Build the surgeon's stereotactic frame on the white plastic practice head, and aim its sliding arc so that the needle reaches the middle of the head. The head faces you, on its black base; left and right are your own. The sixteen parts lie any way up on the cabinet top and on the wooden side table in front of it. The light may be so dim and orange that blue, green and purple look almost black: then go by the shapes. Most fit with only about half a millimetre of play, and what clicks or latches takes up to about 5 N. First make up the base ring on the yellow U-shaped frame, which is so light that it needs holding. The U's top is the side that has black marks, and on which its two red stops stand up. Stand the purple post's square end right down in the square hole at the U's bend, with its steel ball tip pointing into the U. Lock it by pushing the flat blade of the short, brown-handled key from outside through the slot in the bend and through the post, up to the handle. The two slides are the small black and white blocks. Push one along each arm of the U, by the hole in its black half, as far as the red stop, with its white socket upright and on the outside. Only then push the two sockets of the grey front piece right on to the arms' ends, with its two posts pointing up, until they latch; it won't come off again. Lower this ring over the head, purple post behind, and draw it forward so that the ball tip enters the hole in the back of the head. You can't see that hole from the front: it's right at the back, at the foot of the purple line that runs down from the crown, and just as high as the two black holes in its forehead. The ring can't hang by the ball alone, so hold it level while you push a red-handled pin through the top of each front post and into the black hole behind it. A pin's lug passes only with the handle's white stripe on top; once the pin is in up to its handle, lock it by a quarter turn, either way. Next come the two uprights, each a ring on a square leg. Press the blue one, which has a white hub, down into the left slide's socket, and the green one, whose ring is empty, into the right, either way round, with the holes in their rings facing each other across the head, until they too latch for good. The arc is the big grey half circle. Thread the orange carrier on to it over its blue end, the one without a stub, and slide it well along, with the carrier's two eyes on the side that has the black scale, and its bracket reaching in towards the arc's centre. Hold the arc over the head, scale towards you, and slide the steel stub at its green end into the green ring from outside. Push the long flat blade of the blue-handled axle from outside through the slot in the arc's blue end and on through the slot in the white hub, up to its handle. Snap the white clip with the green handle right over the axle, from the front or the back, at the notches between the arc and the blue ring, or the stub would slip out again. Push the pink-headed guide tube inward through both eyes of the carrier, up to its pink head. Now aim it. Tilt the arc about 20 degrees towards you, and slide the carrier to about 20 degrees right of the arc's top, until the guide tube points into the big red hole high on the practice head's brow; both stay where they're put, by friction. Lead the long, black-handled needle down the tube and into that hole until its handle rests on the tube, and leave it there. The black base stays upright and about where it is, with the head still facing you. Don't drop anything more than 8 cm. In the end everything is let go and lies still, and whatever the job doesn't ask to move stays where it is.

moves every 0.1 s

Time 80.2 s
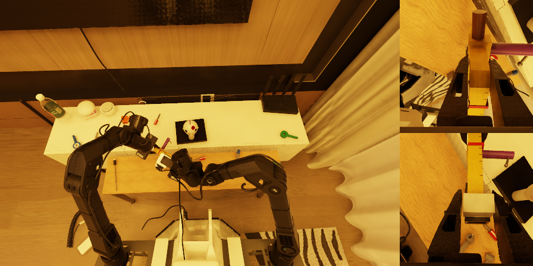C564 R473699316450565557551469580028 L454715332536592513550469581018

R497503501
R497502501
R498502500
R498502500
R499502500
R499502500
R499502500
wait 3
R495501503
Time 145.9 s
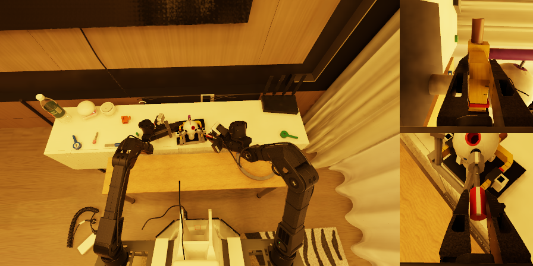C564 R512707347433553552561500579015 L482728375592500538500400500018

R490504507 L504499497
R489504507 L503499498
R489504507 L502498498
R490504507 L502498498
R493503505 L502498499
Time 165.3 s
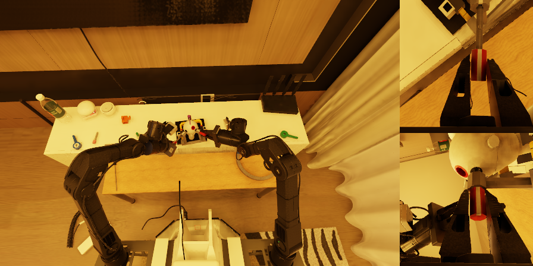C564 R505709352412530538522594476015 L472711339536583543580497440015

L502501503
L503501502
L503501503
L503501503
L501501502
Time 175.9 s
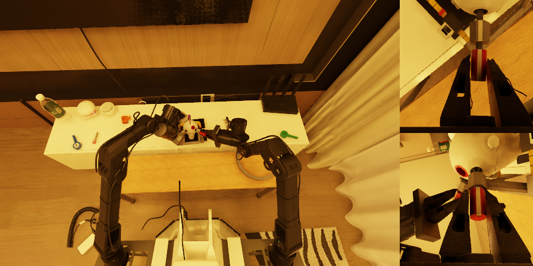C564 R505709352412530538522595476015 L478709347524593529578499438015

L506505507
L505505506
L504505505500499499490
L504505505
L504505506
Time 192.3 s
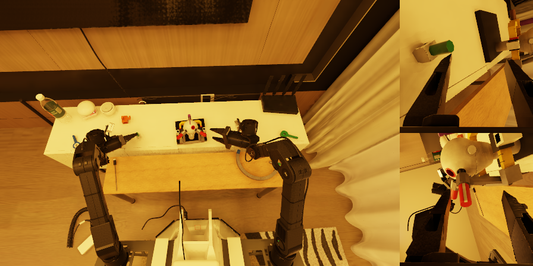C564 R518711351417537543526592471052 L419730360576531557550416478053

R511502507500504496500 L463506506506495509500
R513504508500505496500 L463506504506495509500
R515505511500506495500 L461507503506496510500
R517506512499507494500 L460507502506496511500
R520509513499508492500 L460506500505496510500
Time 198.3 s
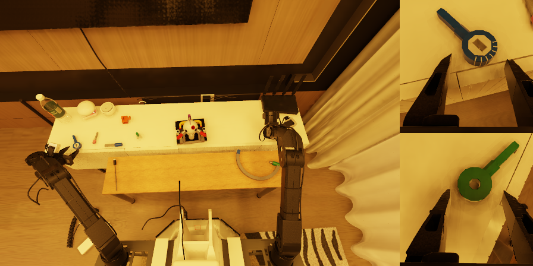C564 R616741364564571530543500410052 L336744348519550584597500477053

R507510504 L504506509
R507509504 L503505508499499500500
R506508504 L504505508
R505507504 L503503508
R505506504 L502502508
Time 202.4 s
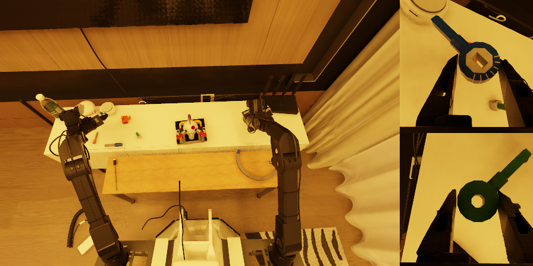C564 R563725380496581558540554426040 L383716380527556578584446509040

R464483500503496512490 L536481510499497492490
R464483499503496512490 L537481509498497492490
R464482499503496512490 L535482508498496492490
R465481498502496512490 L536481507498496491490
R465481496502496512490 L537480505498496491490
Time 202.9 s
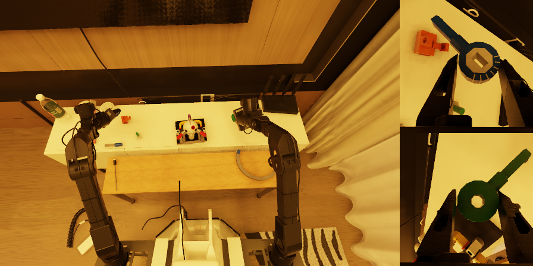C564 R546719379475577558532563430040 L401712384530557576572434521040

R466482496502496512490 L536480504498497492490
R466480495502495512490 L536480503498497492490
R466481494501495512490 L536480502498495491490
R467481493500495512490 L536480500498496491490
R467481492500495512490 L536479498497497491490
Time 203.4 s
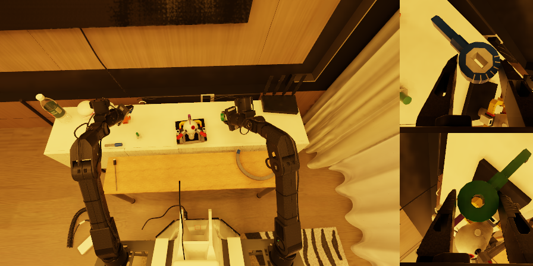C564 R531712376455570555524569432040 L419708385534558574558425532040

R468481491500495512490 L534479497497495491490
R468479491501495512490 L534478497498495492490
R470480489500495512490 L535477495497496491490
R470481488499495512490 L535477493496496491490
R471483487499495511490 L533477493497496491490
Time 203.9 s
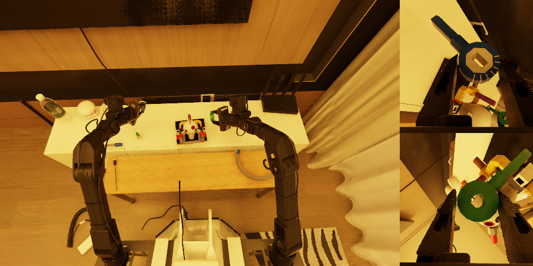C564 R517705372438561550516572432040 L435703383536560571544422544040

R473488487499495510490 L533476491498495491490
R475493486499495510490 L532477490497495491490
R478497487498495509490 L531478489497496491490
R487501492499497505490 L529480487496495490490
R495505498 L530479486496494490490
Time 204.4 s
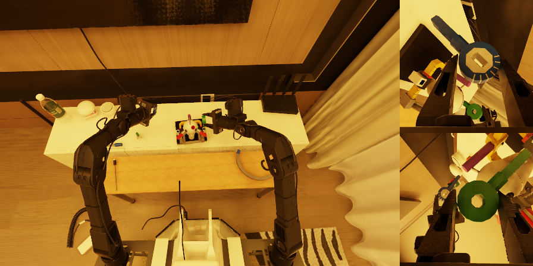C564 R507702366426552543511572432040 L451697378539561569525421556040

R498507499 L527480486497495491490
R499505499 L527482484497496490490
R499503500 L528485482495494490490
L524487484496495492490
L524495483496496491490
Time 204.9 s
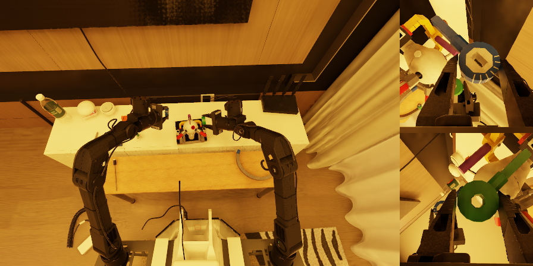C564 R507704366426552543511572432040 L467692369542561567504425565040

L523503482495494490490
L521506483496495492490
L512510488498498495490
L503512494
L499513496
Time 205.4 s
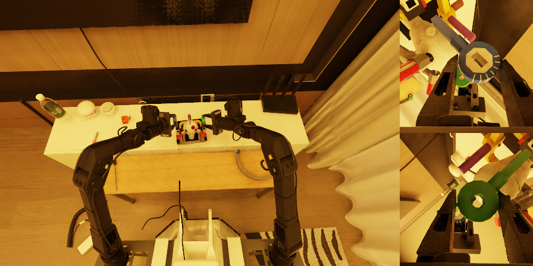C564 R507704366426552543511572432040 L475698363545561566494429570040

L498511497500498499490
L498508498
L498507499
L498505499501499499490
L497502500
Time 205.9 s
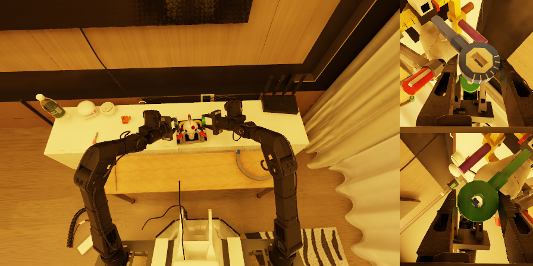C564 R507704366426551543511572432040 L476703362545561566492429570040

L497502501
L496502502
L496504502
L496502502
L497499502
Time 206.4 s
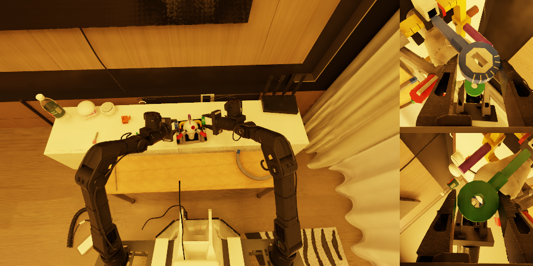C564 R507704366426551543511572432040 L476706362545561566492430571040

L497497502
L497496502
L497496502
L497496502
L497496502
L498498501
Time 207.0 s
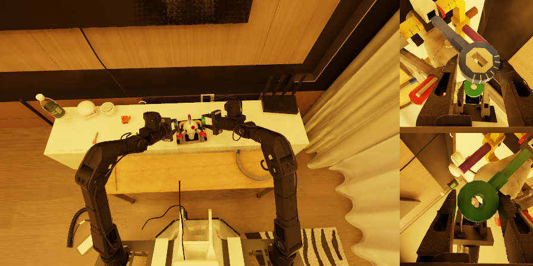C564 R507704366426551543511572432040 L475706362544560566492429570040

L499498501
L499498500
L499498500
hold
hold
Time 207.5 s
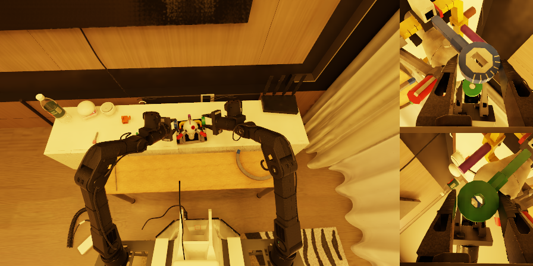C564 R507704366426551543511572432040 L475705362544560567492429570040

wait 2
L501503500
L501505501500501502490
L501505501
L501503500
L501503500
L501502500
L501502500
L501502500
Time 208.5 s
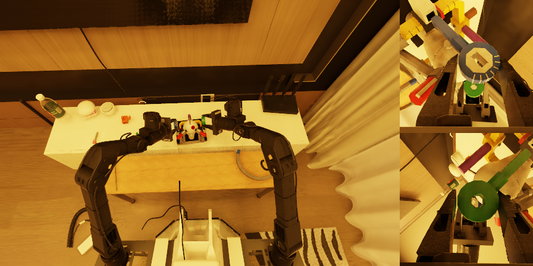C564 R507704366426551543511572432040 L475706362544560566492429570040

L501502500
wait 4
L500501500
L500502499
L500503499
L500502500
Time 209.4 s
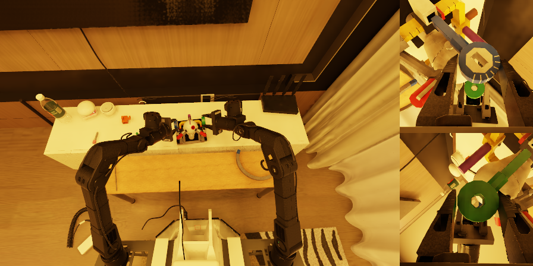C564 R507704366426551543511572432040 L475706362544560566493429570040

L500503500
L501504499
L501504499
L500505499
L500505499
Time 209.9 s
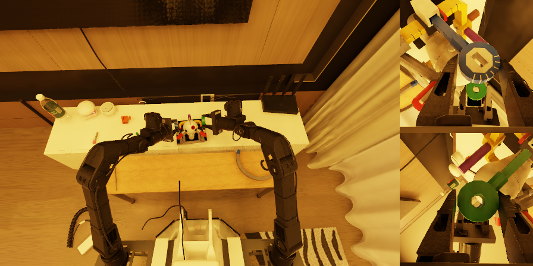C564 R507704366426551543511572432040 L475708362544560566493429570040

L500505499
L500504499
L500503499
L500503499
L500502499
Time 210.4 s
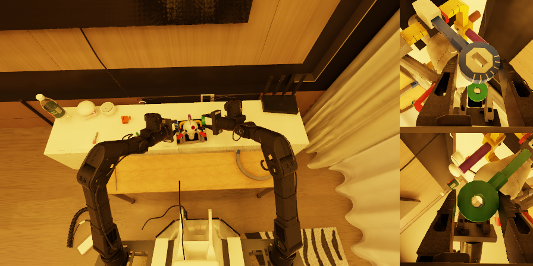C564 R507704366426551543511572432040 L475708362544560567493429570040

L499502500
L500502500
hold
hold
R502500499499501501490
R504500499499502503490
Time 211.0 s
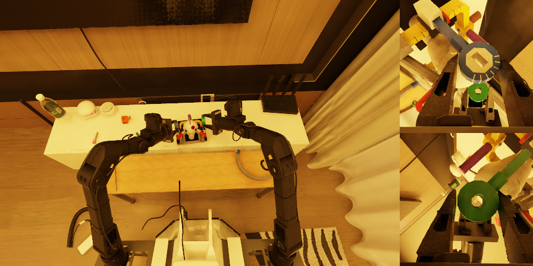C564 R507704366426551543509572431040 L475709362544560566493429570040

R505502499499502503490
R505501499
R505502501
R504503501
R503503501
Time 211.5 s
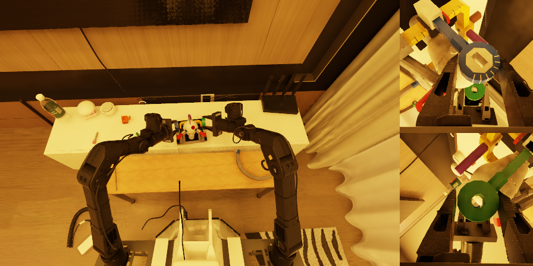C564 R507706365425549544507572431040 L475709362544560566493429570040

R503502501
R503501501
R503500501
R503500501
R503500501
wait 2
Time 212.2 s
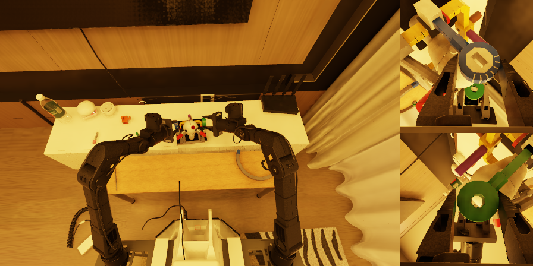C564 R507706365425549544507572431040 L475709362544560566493429570040

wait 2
R501499500500501500490
R502498500
R502497501
R501496502
R501497501
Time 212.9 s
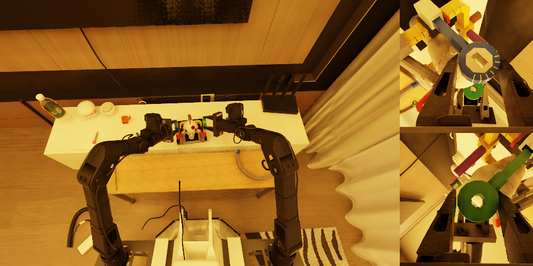C564 R508706365425550544507572430040 L475709362544560566493429570040

hold
R501498501
R500498501
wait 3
R499499500500501500490
hold
hold
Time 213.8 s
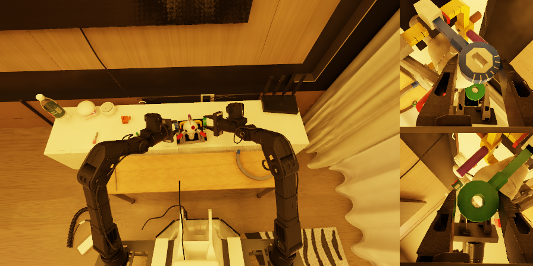C564 R508705366426549545506572431040 L475709362544560566493429570040

hold
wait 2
R500502500
R501503500
R501504499
R501504499
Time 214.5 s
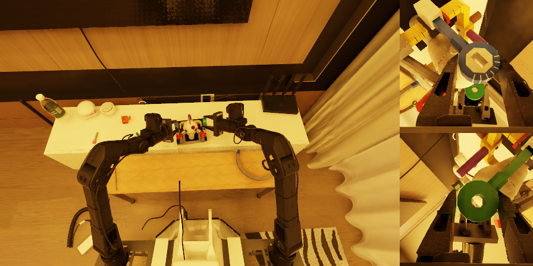C564 R508706366426549545505572431040 L475709362544560566493429570040

R500504499
R500504500
R499505500
R500507500
R500507499
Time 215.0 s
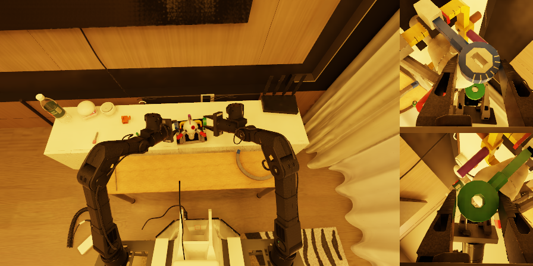C564 R508706366426548546505573432040 L475709362544560566493429570040

R500509499
R500508499
R500506500
R501505500
R501505500
R501504500
R500504500
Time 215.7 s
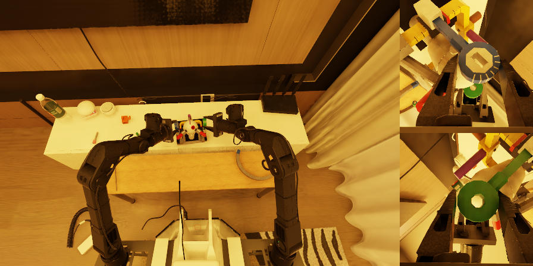C564 R508707366426549546505572431040 L475709362544560566493429570040

R500504500
R500503500
hold
hold
hold
R501508500499500500490 L500507499499501500490
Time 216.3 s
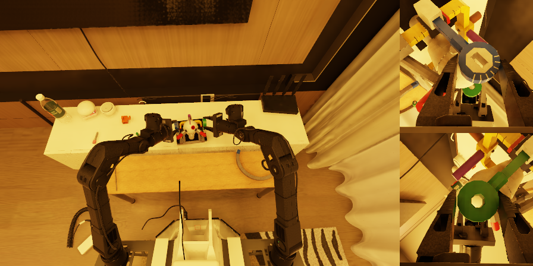C564 R508708366426549545505572431040 L475709362544560566493429570040

R501515499498499500490 L500515499498502501490
R502522498497500499490 L499521498
R502525497496500498490 L500521497
R501519497497500498490 L500513498499500501490
R501516498 L499511498
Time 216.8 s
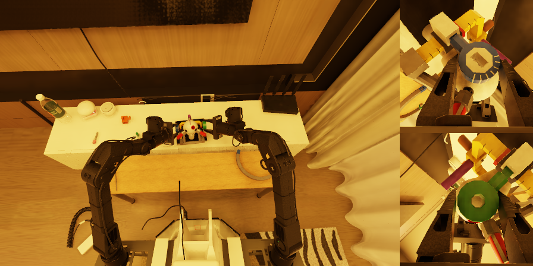C564 R508714365425550543506571429040 L476716362545562564494430571040

R502514499 L499510499499500501490
R502512499 L499508499
R501510498 L499509498
R501510498 L499511498
R502510498 L499511498
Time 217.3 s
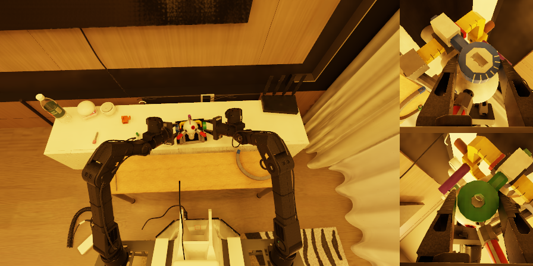C564 R508716366425549544505571430040 L476717362545561566494429570040

R502510498497500498490 L499511497
R500504499499500499490 L500505499499500500490
R499497500501500500490 L500499501500500500490
R499498500
hold
hold
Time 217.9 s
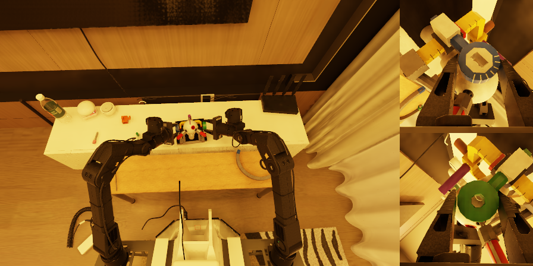C564 R508716366425549544505571430040 L476717362545560566494429570040

hold
hold
hold
L500501500500500500514
L500501500500500500513
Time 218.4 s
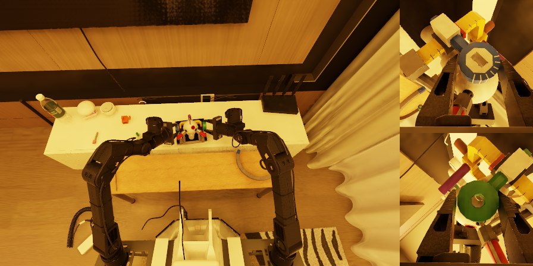C564 R508716366425549544505571430040 L476717362545561565494429570040

L500501500500500500511
L501497501
L501496501
L500497500
L500497500
L499496499
L498495497
L496493494
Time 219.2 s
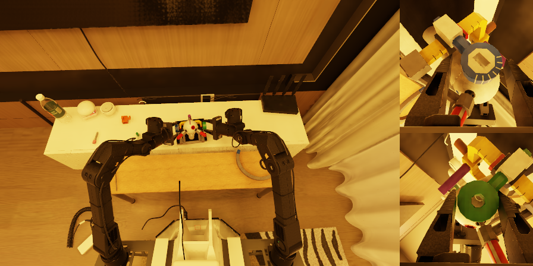C564 R508716366425549544505572430040 L475717362545561565494429570051

L495493492
L495492492
L495491492
L495491492
L495492492
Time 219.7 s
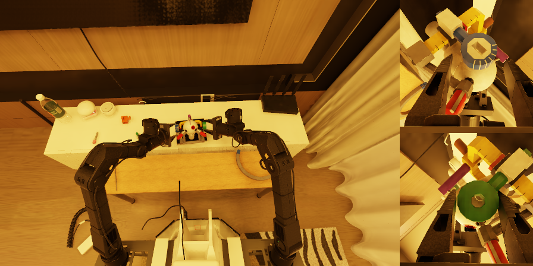C564 R508716366425549544505572430040 L473713358545561566494429570051

L491493494501500502484
L488493495501501504484
L488495498502502505491
L488498502502502506500
L487502505502502507500
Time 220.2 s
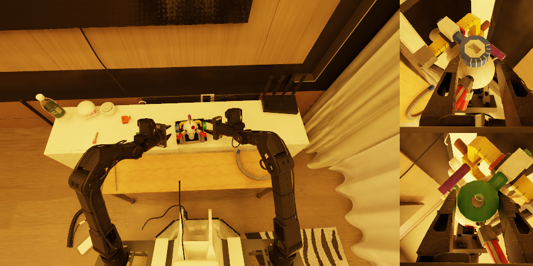C564 R508716366425549544505572430040 L468712357542562566502427568036

L487502507503503508500
L482503512504504511500
L479505515505505514500
L476508518505506516500
L475510519504506516500
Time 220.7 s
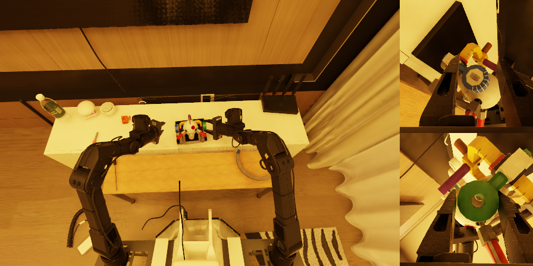C564 R508716366425549544505572430040 L459713362535565568524424561036

L473511520504506516500
L473510519504507516500
L472511519503507517500
L472511519502506517500
L471511518502506516500
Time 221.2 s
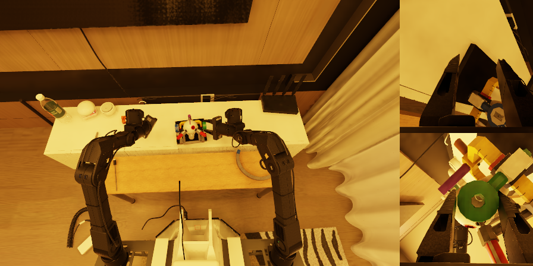C564 R508716366425549544505572430040 L445718372522570568557434549036

L469512517502507517500
L468512516502507517500
L468512516501507516500
L467512515500508516500
L466512515500508517500
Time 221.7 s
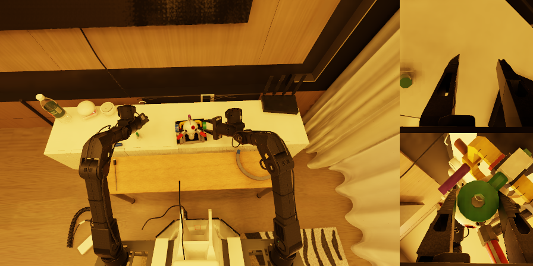C564 R508716366425549544505572430040 L429724380511573568581454536036

L465512513500507516500
L465512512499507516500
L477508507499504509500
L477507507499504509500
L473508507499507513500
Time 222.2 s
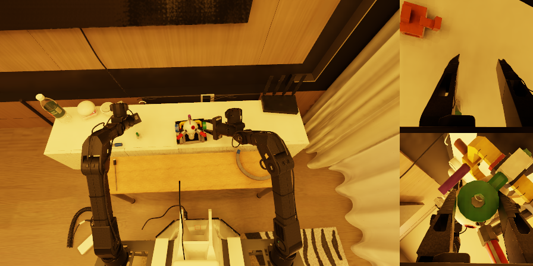C564 R508716366425549544505572430040 L415727384502575566593475525036

L477507506499504509500
L479508504498503507500
L481506504498505508500
L481505504499504508500
L482505503499503507500
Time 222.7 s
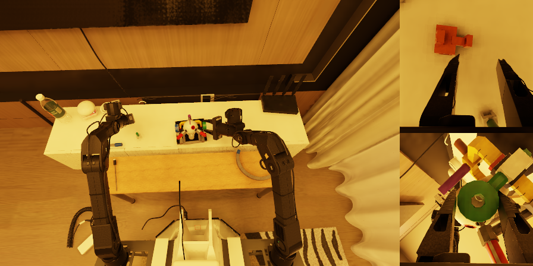C564 R508716366425549544505572430040 L405730386496576565598490518036

L489504502499502504500
L491504501499501503500
L492503501499501503500
L492503501499501503500
L492503501499502503500
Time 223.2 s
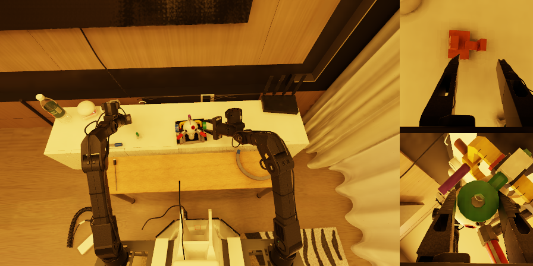C564 R508716366425549544505572430040 L401731387493576564599496515036

L491504501499502503500
L491504501499501503500
L494503500
L498502500
hold
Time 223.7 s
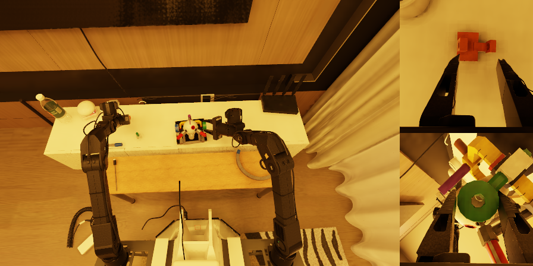C564 R508716366425549544505572430040 L399732387492577564599500513036

hold
hold
R500500500499500500514
R500500500500500500506
hold
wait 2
